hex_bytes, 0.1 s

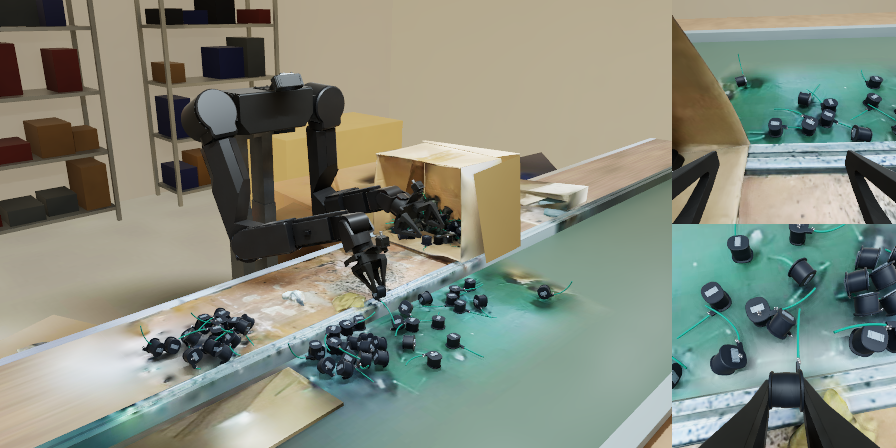R 104 637 1286, 34 78 -53, -84 0 -54, 24. L 268 578 1537, 63 36 -69, -74 2 -67, 99. Camera 700, 0 34 94, 100 0 0

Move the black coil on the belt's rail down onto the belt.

81F75F83A87E7DD7B3FFF80080080080080080002F
